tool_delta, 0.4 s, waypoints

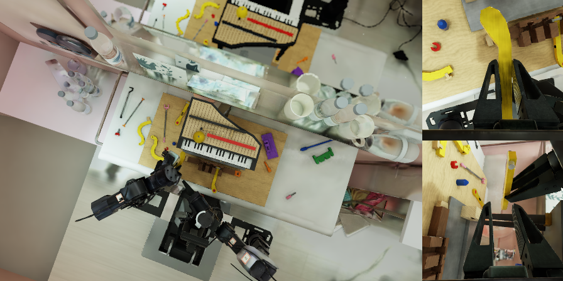R -104 1070 -111, -59 25 77, -7 -96 26, 20. L -135 1067 -41, 40 86 32, 82 -19 -53, 13. Camera 1296, 0 100 6, 100 0 0

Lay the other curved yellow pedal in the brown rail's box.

R501501499500500500499 L496522509497499503488
